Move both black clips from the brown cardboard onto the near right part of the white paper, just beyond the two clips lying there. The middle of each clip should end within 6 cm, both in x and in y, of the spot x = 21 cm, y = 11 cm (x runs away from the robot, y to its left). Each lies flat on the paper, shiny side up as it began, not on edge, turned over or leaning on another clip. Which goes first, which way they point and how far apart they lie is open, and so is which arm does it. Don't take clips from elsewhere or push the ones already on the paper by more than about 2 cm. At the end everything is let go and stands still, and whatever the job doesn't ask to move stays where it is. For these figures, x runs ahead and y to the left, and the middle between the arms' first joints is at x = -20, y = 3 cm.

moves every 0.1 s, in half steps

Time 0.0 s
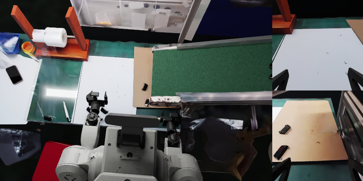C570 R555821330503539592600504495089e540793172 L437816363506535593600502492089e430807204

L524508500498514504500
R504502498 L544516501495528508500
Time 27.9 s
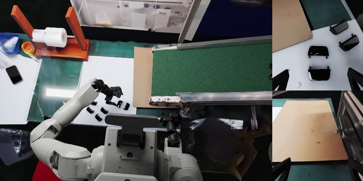C570 R555821330503539592600504495089e540793172 L472833352561575474461500408088e372788281

hold
hold
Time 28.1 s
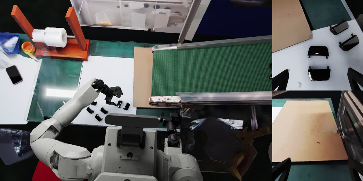C570 R555821330503539592600504495089e540793172 L472833352561575474461500408088e372788281

hold
hold
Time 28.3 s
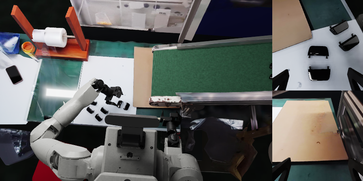C570 R555821330503539592600504495089e540793172 L472833352561575474461500408088e372788281

hold
hold
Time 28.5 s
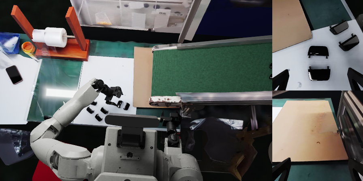C570 R555821330503539592600504495089e540793172 L472833352561575474461500408088e372788281

done
